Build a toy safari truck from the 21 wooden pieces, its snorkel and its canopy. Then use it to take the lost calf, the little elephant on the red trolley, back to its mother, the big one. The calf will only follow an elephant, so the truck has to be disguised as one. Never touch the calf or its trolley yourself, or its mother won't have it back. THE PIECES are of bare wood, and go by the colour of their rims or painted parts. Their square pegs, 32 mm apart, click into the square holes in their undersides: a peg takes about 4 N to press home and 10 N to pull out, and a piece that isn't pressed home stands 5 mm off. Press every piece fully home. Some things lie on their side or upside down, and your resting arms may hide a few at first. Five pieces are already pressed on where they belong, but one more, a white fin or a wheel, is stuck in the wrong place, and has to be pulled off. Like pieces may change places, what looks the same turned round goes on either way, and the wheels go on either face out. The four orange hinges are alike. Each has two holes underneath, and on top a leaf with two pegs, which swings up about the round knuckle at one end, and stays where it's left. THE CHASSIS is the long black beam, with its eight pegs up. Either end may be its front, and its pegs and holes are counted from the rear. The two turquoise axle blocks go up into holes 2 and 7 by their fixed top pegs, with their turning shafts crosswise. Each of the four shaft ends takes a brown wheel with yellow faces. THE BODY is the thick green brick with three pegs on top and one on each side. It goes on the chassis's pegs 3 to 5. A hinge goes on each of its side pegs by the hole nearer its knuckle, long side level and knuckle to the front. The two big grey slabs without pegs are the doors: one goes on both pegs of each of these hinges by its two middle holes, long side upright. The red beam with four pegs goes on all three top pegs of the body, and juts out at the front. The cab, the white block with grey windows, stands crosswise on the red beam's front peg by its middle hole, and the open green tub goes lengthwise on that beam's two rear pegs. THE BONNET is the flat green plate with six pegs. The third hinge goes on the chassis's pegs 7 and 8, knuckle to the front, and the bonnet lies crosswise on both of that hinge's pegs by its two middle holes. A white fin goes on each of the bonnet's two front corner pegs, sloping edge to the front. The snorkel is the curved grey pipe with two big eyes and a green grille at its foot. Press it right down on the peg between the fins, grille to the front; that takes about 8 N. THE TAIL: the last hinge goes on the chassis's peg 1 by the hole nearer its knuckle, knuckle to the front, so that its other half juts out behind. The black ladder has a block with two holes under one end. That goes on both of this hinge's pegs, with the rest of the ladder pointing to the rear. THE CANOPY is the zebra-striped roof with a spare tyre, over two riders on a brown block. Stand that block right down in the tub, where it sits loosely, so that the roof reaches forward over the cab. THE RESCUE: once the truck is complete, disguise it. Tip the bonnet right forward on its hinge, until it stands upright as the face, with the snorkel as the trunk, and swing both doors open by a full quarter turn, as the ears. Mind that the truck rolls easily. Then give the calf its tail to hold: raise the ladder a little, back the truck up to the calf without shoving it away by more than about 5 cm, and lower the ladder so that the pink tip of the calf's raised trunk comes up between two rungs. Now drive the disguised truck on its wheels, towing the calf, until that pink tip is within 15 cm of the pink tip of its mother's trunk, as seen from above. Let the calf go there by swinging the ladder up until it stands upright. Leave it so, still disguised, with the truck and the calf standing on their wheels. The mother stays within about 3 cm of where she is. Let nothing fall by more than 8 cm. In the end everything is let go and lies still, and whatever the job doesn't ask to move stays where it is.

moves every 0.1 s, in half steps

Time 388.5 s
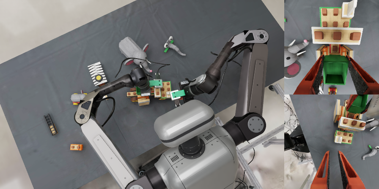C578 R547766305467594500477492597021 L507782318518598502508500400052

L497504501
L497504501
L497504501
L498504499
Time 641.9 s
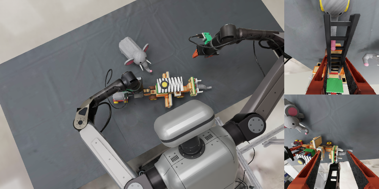C578 R574760354475597500597525508062 L502796317524597501490501599031

L526506494
L519506494
L514506494
L514506494
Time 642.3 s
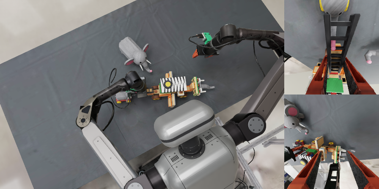C578 R574760354475597500597525508062 L506796318524597501490501599031

L514506494
L514506494
L513506493
L512506495
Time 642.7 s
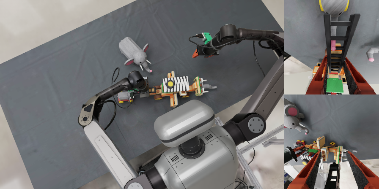C578 R574760354475597500597525508062 L509796318524597501490501599031

L506506494
L506506494
L504506493
L506506494
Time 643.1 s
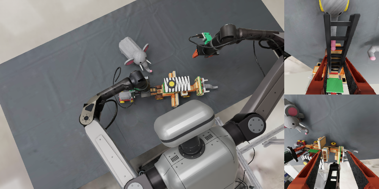C578 R574760354475597500597525508062 L511796318524597501490501600031

L506506494
L506506494
L504506493
L504506493
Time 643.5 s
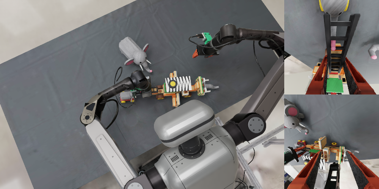C578 R574760354475597500597525508062 L513796318524597501490501600031

L504506493
L504506493
L499506493
L501506494
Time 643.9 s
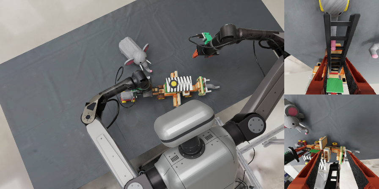C578 R574760354475597500597525508062 L513796319524597501490501600031

L501506494
L503506495
L501506494
L501506494
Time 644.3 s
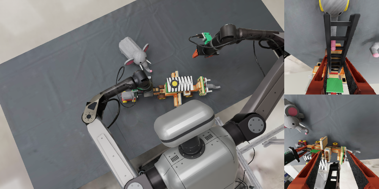C578 R574760354475597500597525508062 L515796319524597501490502600031

L501506494
L501504494
L501504494
L499506493
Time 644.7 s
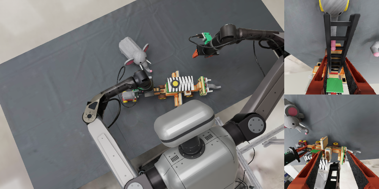C578 R574760354475597500597525508062 L515796319524597501490502600031

L497506494
L497506494
L497506494
L497506494
L497506494
L497504494
L497504494
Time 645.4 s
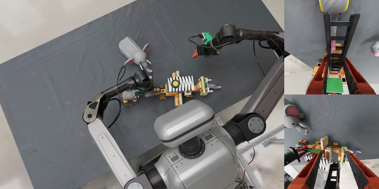C578 R574760354475597500597525508062 L516796319523597501490502600031

L496504495
L497504494
L497504494
L496504495
L497504494
L501504494
L507504495
L507504495
L511504497
L511504497
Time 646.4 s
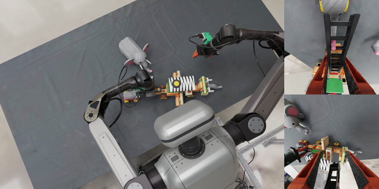C578 R574760354475597500597525508062 L517796319523597501490502600031

L509504496
L505506496500500500514
L500506496500500500507
L500502496
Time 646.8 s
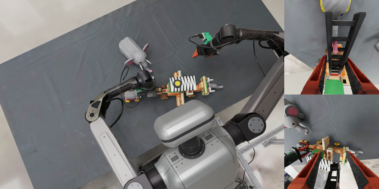C578 R574760354475597500597525508062 L519797319523597500490502599039

hold
L496498500
L496498500
L496498500
L493500496499500493500
L491500495500500487500
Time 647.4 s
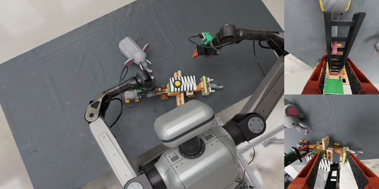C578 R574760354475597500597525508062 L518797319526597501490502599038

L487500495501500485500
L488502493500500487500
L492502494498500490500
L494502494498500490500
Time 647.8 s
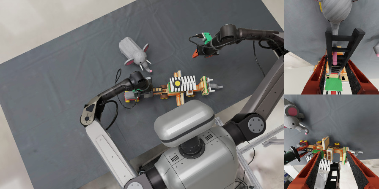C578 R574760354475597500597525508062 L517798318534594501490502599038

L496500495501500489500
L494500494500500491500
L492500494500500491500
L496500495498500490500
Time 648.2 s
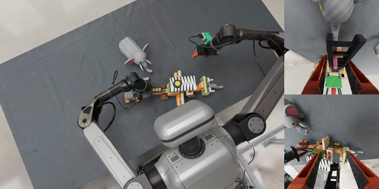C578 R574760354475597500597525508062 L516797318540592502490502599038

L494502494498500490500
L496502495500500491500
L497502494499500493500
L495502493499500493500
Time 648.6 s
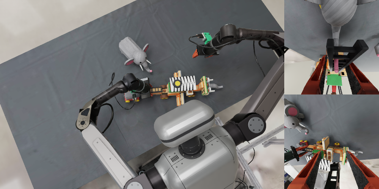C578 R574760354475597500597525508062 L515798318545589503490502599038

L495502493498500492500
L493502492498500490500
L493502492498500490500
L493502492498500490500
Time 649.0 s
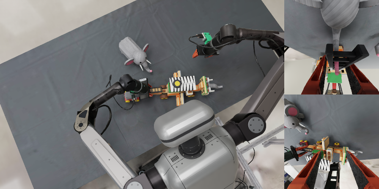C578 R574760354475597500597525508062 L515797317551586503491502600038

L495502493498500495500
L495502493496500498486
L498502492497502501486
L498502492497502501491
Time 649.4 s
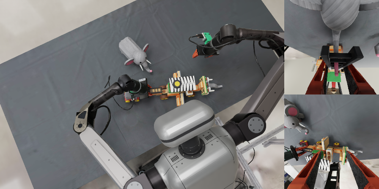C578 R574760354475597500597525508062 L515797318552585503490502600031

L498502492497502501493
L498502492497502501493
L498502492497502501493
L498502492
L498502492
L498502492
L498502492
L498502492
L499502493
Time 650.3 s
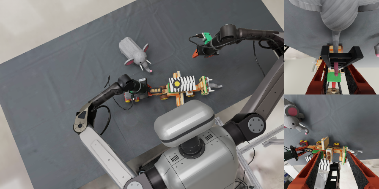C578 R574760354475597500597525508062 L514797318552585503491502600031

L498502495
L498502495
L500504496
L500504496
L500504496
L500502496
L502502496
L502504496
L502502496
L502502496
L502504496
L504500497498500508490
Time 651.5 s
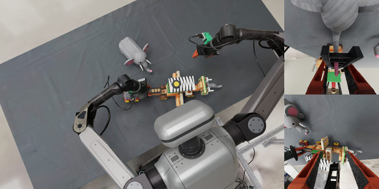C578 R574760354475597500597525508062 L514797317552585503491503600031

L504496497498500517490
L504492497498502524504
L507492499497502526500
L509492500497502526500
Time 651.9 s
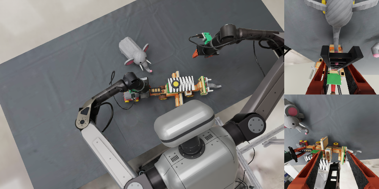C578 R574760354475597500597525508062 L513795317537593501489504599031

L511492501498502524490
L513492500499502522490
L512492502501502523504
L512494502500502521500
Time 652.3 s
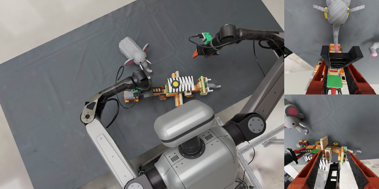C578 R574760354475597500597525508062 L514794317521598499489503599031

L512494502500502516500
L512496502501502507490
L511500501
L511500501501500498504
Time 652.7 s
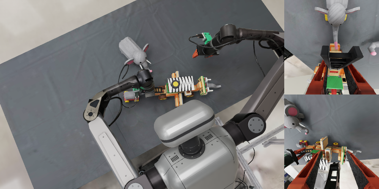C578 R574760354475597500597525508062 L514793317516599499490502599031

L511500501
L511500501
L511500501501502498490
L511500501
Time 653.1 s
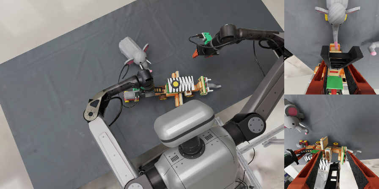C578 R574760354475597500597525508062 L514793317515599499489502599031

L509500500501500498504
L508500502
L506500501
L508500502501500498490
